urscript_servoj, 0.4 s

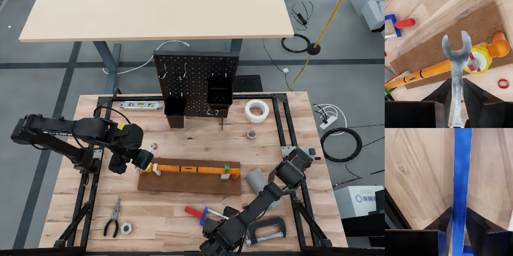R joints 41 132 103 -61 0 63, -287 -130 19, 1 -1 -100, 92 -38 1, 13. L joints -5 71 67 -62 4 115, -37 179 208, -10 -39 -92, 50 78 -38, 11. Camera -314 -31 1029, 45 2 -89, 0 -100 -3
servoj([0.7073, 2.3095, 1.8058, -1.0732, -0.0010, 1.1058]) # right
rq_move(213) # right
servoj([-0.0827, 1.2326, 1.1690, -1.0795, 0.0641, 2.0018]) # left
rq_move(220) # left

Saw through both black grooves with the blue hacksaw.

servoj([0.7056, 2.2798, 1.8571, -1.1537, -0.0009, 1.1024]) # right
rq_move(255) # right
servoj([-0.1920, 1.0757, 0.9438, -0.8369, 0.0206, 2.0313]) # left
rq_move(255) # left
